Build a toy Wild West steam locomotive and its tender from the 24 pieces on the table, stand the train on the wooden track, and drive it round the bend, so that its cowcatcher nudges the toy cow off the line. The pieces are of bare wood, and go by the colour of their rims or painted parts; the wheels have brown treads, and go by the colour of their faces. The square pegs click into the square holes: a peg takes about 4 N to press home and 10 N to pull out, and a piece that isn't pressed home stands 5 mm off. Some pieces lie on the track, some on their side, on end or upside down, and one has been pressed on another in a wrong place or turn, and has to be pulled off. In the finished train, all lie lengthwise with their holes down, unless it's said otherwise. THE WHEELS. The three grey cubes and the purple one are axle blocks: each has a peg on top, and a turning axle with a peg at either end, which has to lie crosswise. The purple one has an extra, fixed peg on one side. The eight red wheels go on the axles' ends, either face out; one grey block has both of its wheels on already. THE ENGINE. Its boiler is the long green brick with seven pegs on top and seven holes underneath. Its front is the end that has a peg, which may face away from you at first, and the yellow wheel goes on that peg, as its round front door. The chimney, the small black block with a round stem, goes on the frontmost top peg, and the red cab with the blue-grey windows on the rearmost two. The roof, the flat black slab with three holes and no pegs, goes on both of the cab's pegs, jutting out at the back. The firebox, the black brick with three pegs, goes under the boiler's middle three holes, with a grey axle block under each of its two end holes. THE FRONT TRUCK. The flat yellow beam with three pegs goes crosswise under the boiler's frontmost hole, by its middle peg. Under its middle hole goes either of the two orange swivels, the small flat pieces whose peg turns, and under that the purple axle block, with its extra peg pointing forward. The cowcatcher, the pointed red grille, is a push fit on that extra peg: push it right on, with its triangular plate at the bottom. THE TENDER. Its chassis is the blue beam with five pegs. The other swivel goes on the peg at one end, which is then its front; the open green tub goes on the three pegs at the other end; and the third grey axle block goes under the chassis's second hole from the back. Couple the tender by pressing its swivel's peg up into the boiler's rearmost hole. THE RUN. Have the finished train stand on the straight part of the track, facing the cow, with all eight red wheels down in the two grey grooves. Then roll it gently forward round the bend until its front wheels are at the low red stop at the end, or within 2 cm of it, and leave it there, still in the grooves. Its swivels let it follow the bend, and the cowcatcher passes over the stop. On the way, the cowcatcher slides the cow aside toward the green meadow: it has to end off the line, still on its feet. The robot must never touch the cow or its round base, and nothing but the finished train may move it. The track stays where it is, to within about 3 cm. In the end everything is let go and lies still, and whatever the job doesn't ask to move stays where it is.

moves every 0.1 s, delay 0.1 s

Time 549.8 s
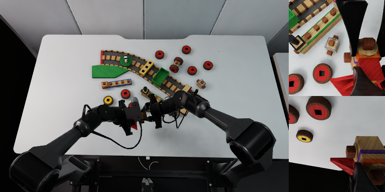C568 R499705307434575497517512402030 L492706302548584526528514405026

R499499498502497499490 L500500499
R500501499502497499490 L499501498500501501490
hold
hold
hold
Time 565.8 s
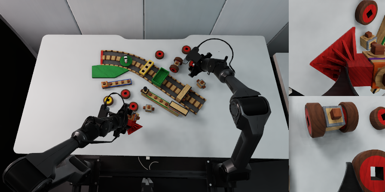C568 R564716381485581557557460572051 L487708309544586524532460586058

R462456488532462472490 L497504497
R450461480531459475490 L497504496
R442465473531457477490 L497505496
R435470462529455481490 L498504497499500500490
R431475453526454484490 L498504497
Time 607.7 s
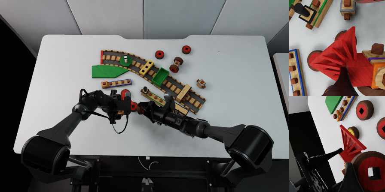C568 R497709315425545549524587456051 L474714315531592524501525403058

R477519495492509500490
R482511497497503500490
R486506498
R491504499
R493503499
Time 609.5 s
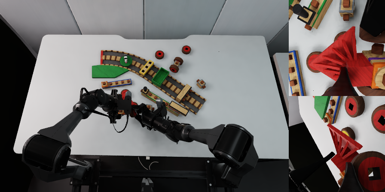C568 R490714314429548551521584450051 L474715315531592523501523403058

R497500501
R497500501
R497499501
R498499501
R498499501
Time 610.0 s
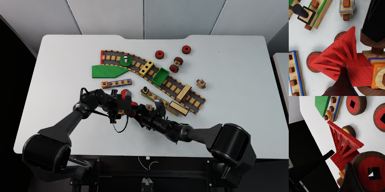C568 R488715314428547551521585451051 L474715315531592523501523403058

R499499502
R499499502
R499499502
R499499502
R498499501
R498499501
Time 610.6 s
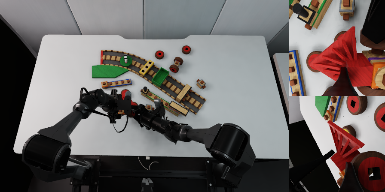C568 R488715314428547551521585451051 L474715315531592523501523403058

R497500501
R497500501
R498500501
hold
hold
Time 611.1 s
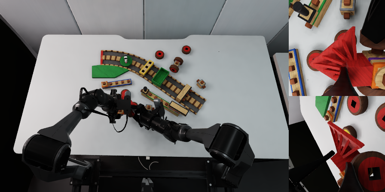C568 R487715315428547551520585451051 L474715315530593523501524403058

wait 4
R499499501
R499498503
R498497503
R498497503
R498497502 L501500498
R498497502 L501500498
R497496500 L501500498
R497496499 L501500498
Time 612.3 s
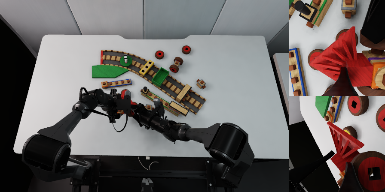C568 R487715315428547551521585451051 L473715316530592524501524403058

R497496498 L501500498
R498497498 L501500498
R498498499 L501500498
R499500499 L501500498
R499500500 L501500498
R499501502 L501500498
R498500502 L501500498
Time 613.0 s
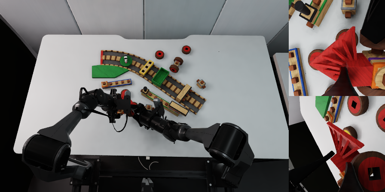C568 R487715315428547552520585451051 L473715316530592524501524403058

R498499503 L501500498
R498499501 L501500498
R497498498 L501500498
R497498499 L502500498
R498498500 L502500498
R498499500 L501500498
R498499500 L501500498
R498498500 L501500498
R498498500 L501500498
R498498500 L501500498
R498499500 L501500498
R498499500 L501500498
R498498500 L501500498
R498498500 L501500498
R498499500 L501500498
R498499500 L501500498
R503498500 L501500498
R507498500 L501500498
R511497500 L501500498
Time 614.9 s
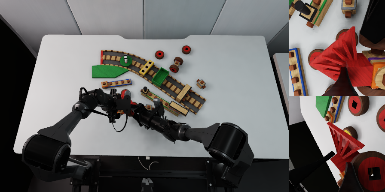C568 R487715315428547551520585451051 L473715316530592524501524403058

R513496499
R510495500
R506495500 L496500504
R505495501500501502490 L495500505
R505496501 L495500505
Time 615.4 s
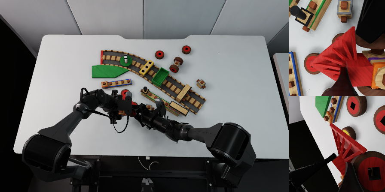C568 R489715315428547551521585451051 L475714314532592521501522402058

R504496501501500502490 L495501505
R502497500 L495501504
R501498500 L496501504
R500500501 L497501503
L497501503
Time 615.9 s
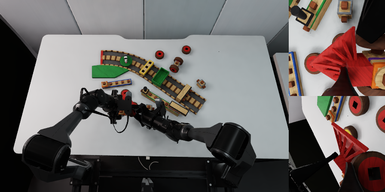C568 R489714315427545551520586452051 L475714314532592521501522402058

R499501500 L497501503
L498501502
hold
hold
hold
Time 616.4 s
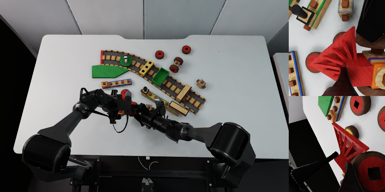C568 R489714315427545551520586453051 L474714314531592522500523403058

R501502500
hold
hold
hold
R501500499499501499490
R502500497498502499490
